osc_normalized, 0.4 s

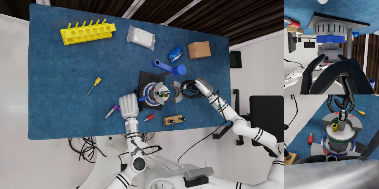R 420 -90 148, -26 77 -58, 94 34 3, 20, tips -10 99 115, -28 116 144, -26 72 85, -38 80 64, -56 81 57. L 380 119 99, 30 -91 -30, 95 32 -1, 28, tips 24 95 112, 48 124 136, 41 79 83, 54 82 67, 68 86 54. Camera 345 507 967, 6 -42 -91, -1 -91 42

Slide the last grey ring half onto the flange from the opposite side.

[-0.012, 0.124, 0.004, 0.035, 0.029, -0.009, 1.00, 0.000, 0.000, 0.000, 0.000, 0.000, 0.000, 0.000, 0.000, 0.000, 0.000, 0.000, 0.000, 0.000, 0.000, 0.000, -0.030, 0.025, -0.141, -0.062, -0.048, 0.024, 0.28, 0.000, 0.000, 0.000, 0.000, 0.000, 0.000, 0.000, 0.000, 0.000, 0.000, 0.000, 0.000, 0.000, 0.000, 0.000]
